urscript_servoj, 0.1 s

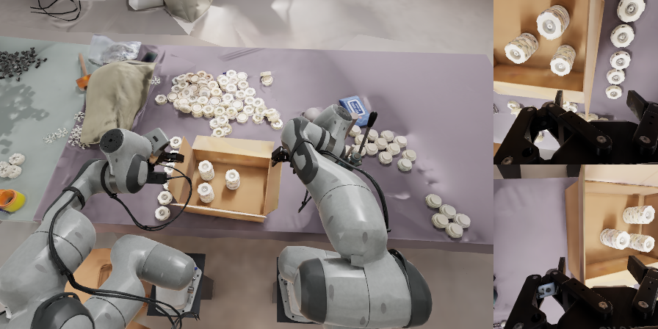R joints -8 -27 9 -149 30 114 -8, 365 -153 267, -8 38 -92, 11 92 38, 87. L joints -17 -48 30 -165 15 139 3, 380 282 272, 33 -16 -93, 8 99 -14, 87. Camera -89 -35 1171, 46 2 -89, 4 -100 0
servoj([-0.1408, -0.4698, 0.1620, -2.6014, 0.5155, 1.9896, -0.1433]) # right
rq_move(1) # right
servoj([-0.2922, -0.8310, 0.5305, -2.8796, 0.2674, 2.4270, 0.0437]) # left
rq_move(2) # left

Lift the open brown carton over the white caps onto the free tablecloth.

servoj([-0.1469, -0.5022, 0.1500, -2.5577, 0.4887, 1.9160, -0.1163]) # right
rq_move(0) # right
servoj([-0.2812, -0.8924, 0.5040, -2.8465, 0.2611, 2.3290, 0.0360]) # left
rq_move(0) # left
